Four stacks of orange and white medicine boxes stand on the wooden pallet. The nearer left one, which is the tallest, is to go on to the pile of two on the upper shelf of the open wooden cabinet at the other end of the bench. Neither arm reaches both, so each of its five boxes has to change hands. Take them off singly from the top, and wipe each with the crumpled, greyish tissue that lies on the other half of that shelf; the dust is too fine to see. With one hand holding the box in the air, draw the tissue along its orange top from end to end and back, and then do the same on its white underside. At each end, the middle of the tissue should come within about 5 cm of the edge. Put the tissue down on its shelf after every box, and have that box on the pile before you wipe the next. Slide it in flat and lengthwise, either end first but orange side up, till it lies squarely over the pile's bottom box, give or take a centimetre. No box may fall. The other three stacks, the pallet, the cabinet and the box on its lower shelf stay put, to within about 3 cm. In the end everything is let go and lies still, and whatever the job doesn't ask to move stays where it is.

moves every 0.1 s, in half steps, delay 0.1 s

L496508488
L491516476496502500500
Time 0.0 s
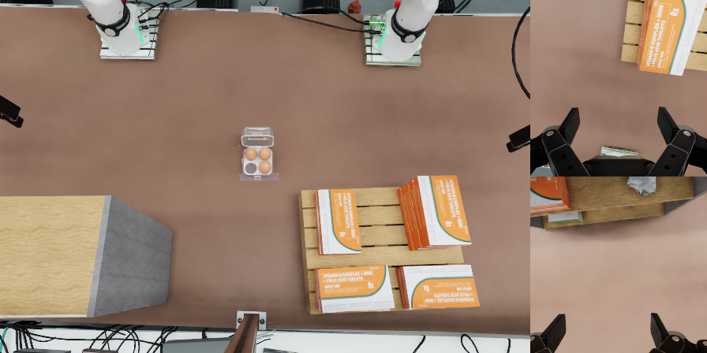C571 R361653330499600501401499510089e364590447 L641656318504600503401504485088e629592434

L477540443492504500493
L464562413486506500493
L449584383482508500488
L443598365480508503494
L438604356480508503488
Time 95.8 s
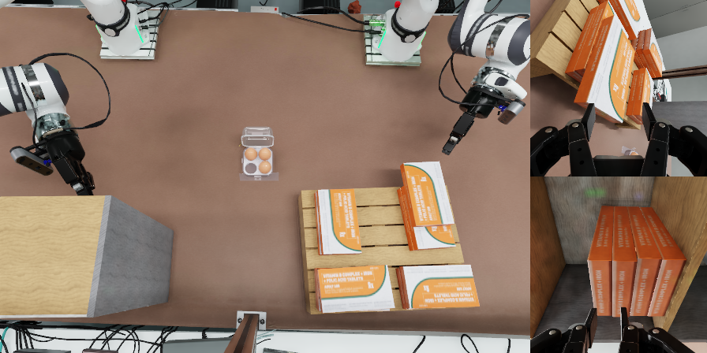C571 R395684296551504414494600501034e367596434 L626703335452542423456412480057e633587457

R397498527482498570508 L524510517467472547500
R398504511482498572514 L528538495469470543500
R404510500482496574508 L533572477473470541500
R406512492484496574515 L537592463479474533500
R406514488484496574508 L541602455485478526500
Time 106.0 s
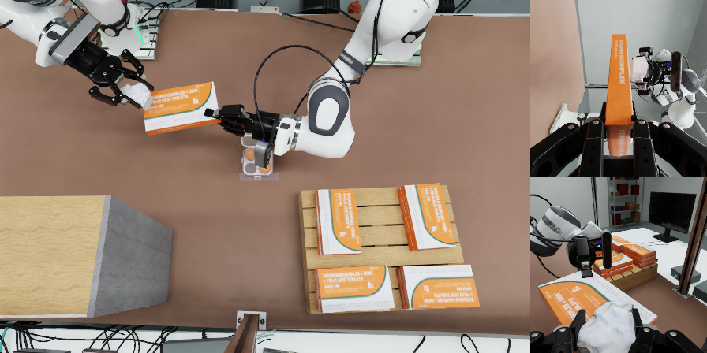C571 R431667354581536454450502413053e358588486 L464678349402499522501400497025e593614414

R518512488496504496490 L488474512494506498490
R514500488496504496490 L488474512494506500490
R510492488496504496490 L486470510496504502490
R508492488494504496490 L488472510
R508492488496504496490 L490476510
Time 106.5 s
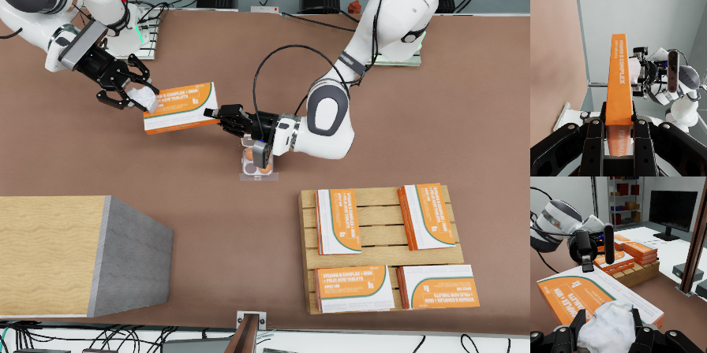C571 R432670354581536454450502413053e359588484 L464677350403501523499400500025e593615414

R508496490496502496490 L492478508
R506500492 L498482506
R504504494 L502486502
R502506494 L504490502
R502508496 L506492500
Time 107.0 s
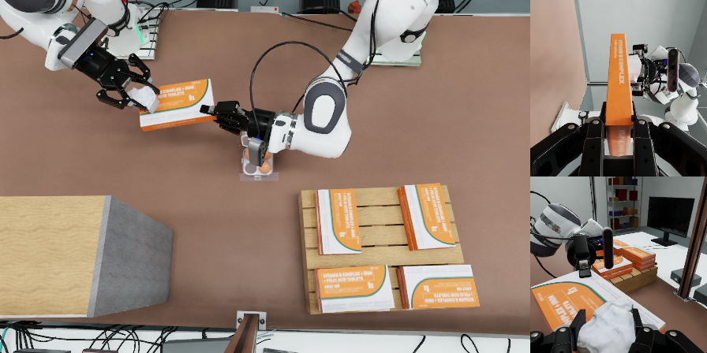C571 R433669353581533452449501414053e359588483 L462676351403500524500400500025e593615414

R500508496 L506492502
R500508498 L504492502
R500506498 L504494502
R500506500 L504494504
R498504502 L502494504
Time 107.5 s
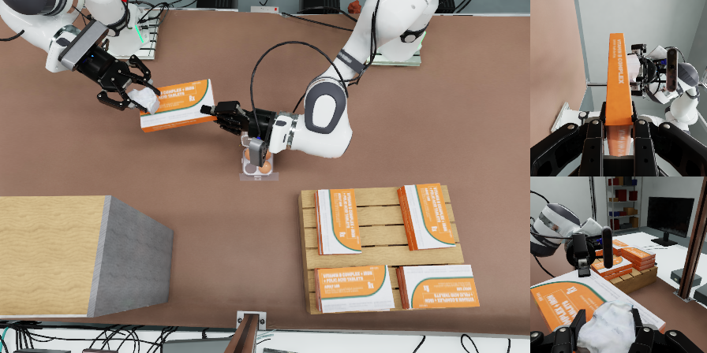C571 R434669352582533452449501414053e359588482 L462675350403500524500400500026e593614414

R498504502 L502494504
R498504502 L502496502
R496502500
R496502500
R496502500
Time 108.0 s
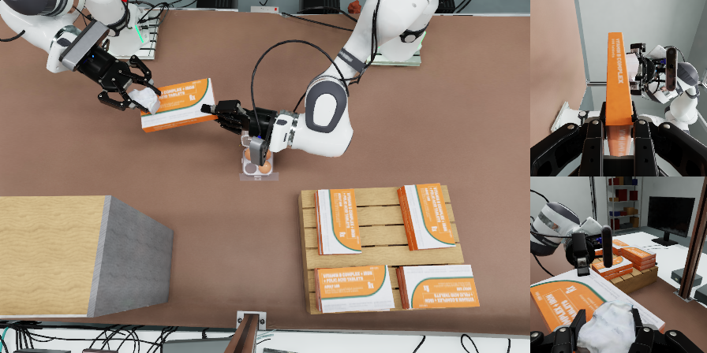C571 R434669352582533453449501414052e359588482 L463675351403500524500400500026e593614415

R496502500
R496502500
R496502500
R496502500
R496502500
R496502500
R518502506
R540504513
R585506526
R625512539 L496498500
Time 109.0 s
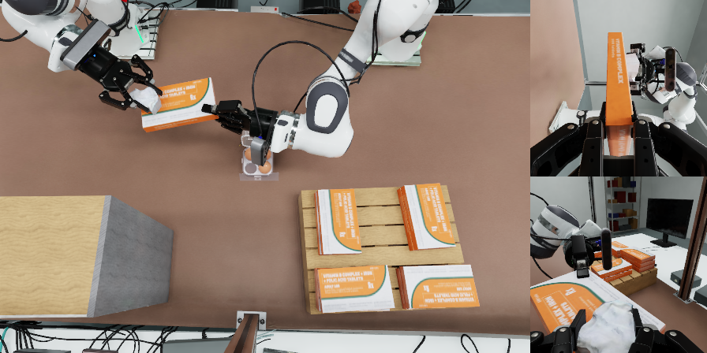C571 R436669352581532451448501415052e360588482 L463675351403499524501400499026e593614415

R653516548502498504490 L494500498
R663522550502498506490 L494500496
R639522542504498506490 L494500494
R613522533504496506490 L494500494
R571520520504498504490 L494500494
